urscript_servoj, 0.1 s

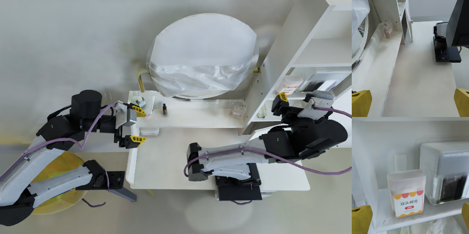R joints -88 32 53 -25 -74 -6, 162 -424 402, 97 -25 -2, -25 -97 3, 90. L joints -43 46 59 -43 37 24, 111 74 325, 11 -91 -41, -99 -8 -7, 83. Camera -172 -37 878, 50 0 -87, -1 -100 -1
servoj([-1.5389, 0.5507, 0.9250, -0.4412, -1.2862, -0.0967]) # right
rq_move(12) # right
servoj([-0.7439, 0.8109, 1.0301, -0.7580, 0.6384, 0.4178]) # left
rq_move(31) # left

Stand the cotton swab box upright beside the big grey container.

servoj([-1.6111, 0.5279, 0.8807, -0.3931, -1.3188, -0.0351]) # right
rq_move(9) # right
rq_move(28) # left
